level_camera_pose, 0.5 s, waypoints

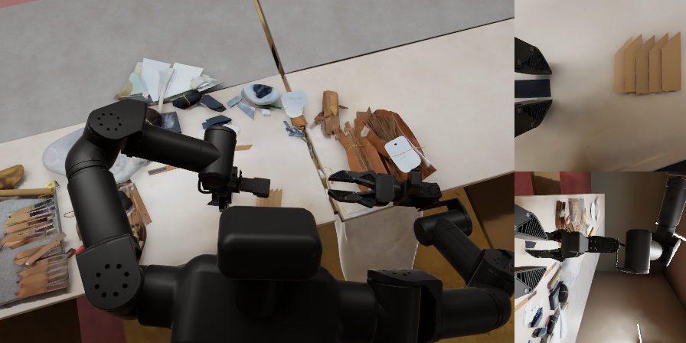R 218 1114 370, -100 0 10, 10 0 100, 33. L -71 1282 366, 0 100 0, -10 1 -100, 32. Camera 1295, 2 94 34, 100 -2 0
R555778342400500510510500600033 L482821342500600500490501400032

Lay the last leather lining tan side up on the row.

R555778343401500510510500599034 L482820341500600500490500401014
